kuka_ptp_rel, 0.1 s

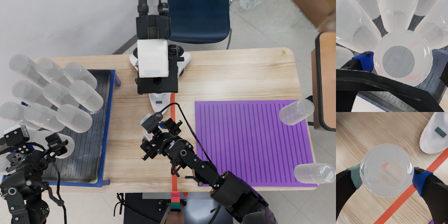R joints 21 9 -50 94 20 -7 -49, 288 72 140, 45 46 -77, 71 -71 -2, 60. L joints 22 -38 -40 119 -43 17 68, 244 383 244, 61 29 -74, 44 -90 0, 66. Camera 141 -13 868, 29 4 -96, 0 -100 -5

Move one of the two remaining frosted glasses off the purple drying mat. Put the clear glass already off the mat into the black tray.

R: PTP_REL {A1 -0.03, A2 0.04, A3 0.01, A4 0.07, A5 0.01, A6 0.00, A7 -0.02}
R: GRIP(45.3)
L: PTP_REL {A1 0.00, A2 -0.01, A3 -0.02, A4 -0.05, A5 -0.02, A6 -0.04, A7 -0.03}
L: GRIP(50.6)
